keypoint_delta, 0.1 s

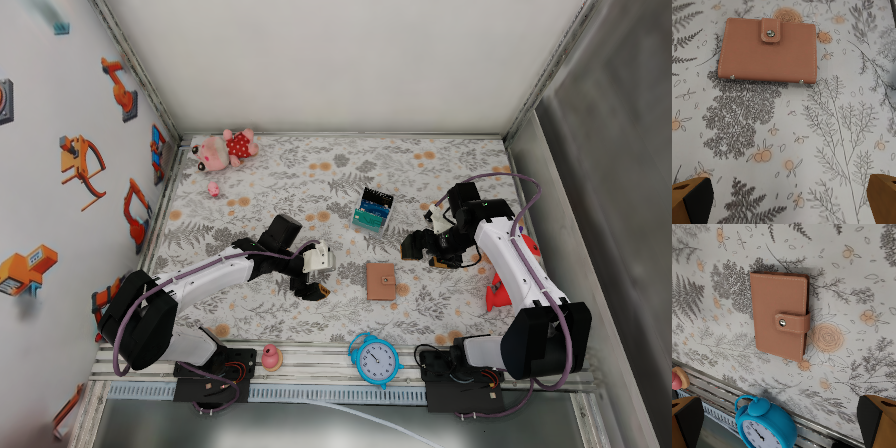R 193 797 341, -48 88 0, 88 48 -2, 79. L -39 852 318, 72 69 -4, 2 -8 -100, 76. Camera 946, -1 87 48, 100 1 0

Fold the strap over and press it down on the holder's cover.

R501499499496498500504502500 L504481505511489499516479509
